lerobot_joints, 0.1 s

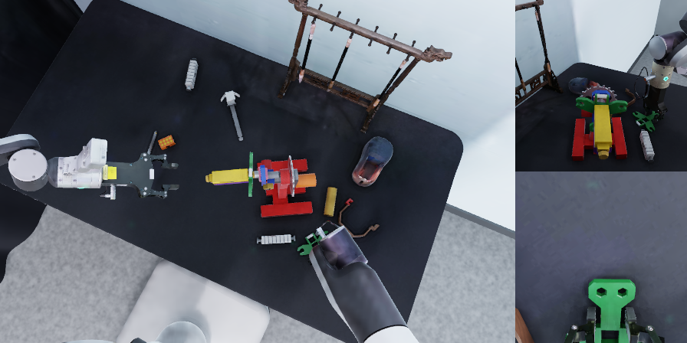R joints 94 38 -130 -84 -109 -50 -22, 424 -231 15, -1 -1 -100, -87 50 1, 30. L joints -87 86 106 -122 -70 8 -20, 392 150 251, 48 -76 -44, -84 -54 1, 37. Camera 321 -96 1029, 21 11 -97, 48 -88 0
{"right_j1.pos": 94.3, "right_j2.pos": 38.2, "right_j3.pos": -130.0, "right_j4.pos": -83.5, "right_j5.pos": -108.6, "right_j6.pos": -50.1, "right_j7.pos": -21.8, "right_grip.pos": 44, "left_j1.pos": -86.9, "left_j2.pos": 86.0, "left_j3.pos": 106.1, "left_j4.pos": -121.9, "left_j5.pos": -69.8, "left_j6.pos": 8.3, "left_j7.pos": -20.3, "left_grip.pos": 54}

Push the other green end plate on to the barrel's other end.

{"right_j1.pos": 93.9, "right_j2.pos": 38.2, "right_j3.pos": -130.0, "right_j4.pos": -83.3, "right_j5.pos": -108.5, "right_j6.pos": -49.8, "right_j7.pos": -21.6, "right_grip.pos": 45, "left_j1.pos": -86.9, "left_j2.pos": 86.0, "left_j3.pos": 106.1, "left_j4.pos": -121.9, "left_j5.pos": -69.8, "left_j6.pos": 8.3, "left_j7.pos": -20.3, "left_grip.pos": 56}
